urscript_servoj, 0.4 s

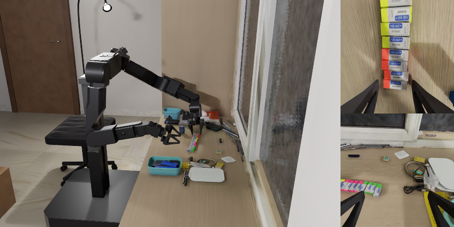R joints 4 6 -1 -106 -4 0 32, 446 -236 105, 94 -1 -34, 0 -100 3, 99. L joints 60 -9 -68 40 19 -61 -39, 545 48 16, 8 -19 -98, -99 13 -11, 50. Camera 545 -1772 813, -9 94 -34, 100 9 0
servoj([0.0615, 0.1013, -0.0149, -1.8475, -0.0754, 0.0060, 0.5572]) # right
rq_move(3) # right
servoj([1.0446, -0.1516, -1.1797, 0.6970, 0.3333, -1.0725, -0.6850]) # left
rq_move(127) # left

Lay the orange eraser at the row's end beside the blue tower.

servoj([0.0623, 0.1046, -0.0181, -1.8443, -0.0795, 0.0078, 0.5534]) # right
servoj([1.0469, -0.1592, -1.1798, 0.6993, 0.3320, -1.0765, -0.6840]) # left
rq_move(189) # left
